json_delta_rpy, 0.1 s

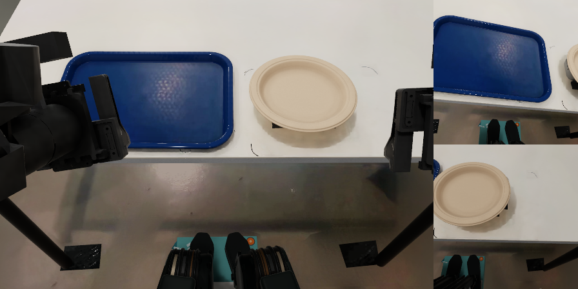R 342 -250 214, 75 -1 -66, 1 -100 2, 73. L 356 187 221, 78 -11 -62, 2 -98 21, 70. Camera 60 24 625, 59 0 -81, -1 -100 -1

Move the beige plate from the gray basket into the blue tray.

{"left": {"position": {"x": 3.1, "y": -10.2, "z": -4.4}, "rotation": {"roll": -2.2, "pitch": 0.4, "yaw": 0.5}, "grip": 0.92}}
